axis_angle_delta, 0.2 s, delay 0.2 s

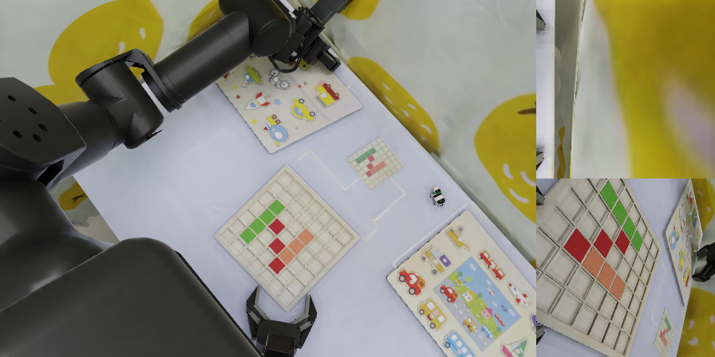R 137 -67 9, 65 58 -50, 66 -75 0, 95. L 549 301 2, 53 1 -85, 2 -100 0, 95. Camera 166 20 831, 11 14 -98, 78 -62 0

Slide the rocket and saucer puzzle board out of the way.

right position: 0.1 0.0 0.3; rotation: 0.08 0.06 -0.99 0.1; gripper: 9.4
left position: -3.3 0.7 0.0; rotation: -0.03 0.97 0.22 3.5; gripper: 9.4
